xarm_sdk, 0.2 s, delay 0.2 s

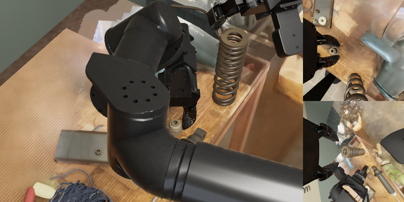R 346 -148 239, 40 -31 -86, 61 79 0, 87. L 394 -7 13, 5 -7 -100, -83 -56 0, 35. Camera 83 561 885, 35 -53 -78, -84 -55 0
right.set_servo_cartesian([346.1, -147.5, 238.5, -179.9, 30.3, 142.7])
right.set_gripper_position(703)
left.set_servo_cartesian([394.1, -7.1, 13.2, -179.9, -5.1, -56.0])
left.set_gripper_position(281)

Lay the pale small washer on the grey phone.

right.set_servo_cartesian([346.1, -147.5, 238.5, -179.8, 30.3, 142.8])
right.set_gripper_position(711)
left.set_servo_cartesian([392.3, -5.6, 30.0, -180.0, -5.0, -56.4])
left.set_gripper_position(198)
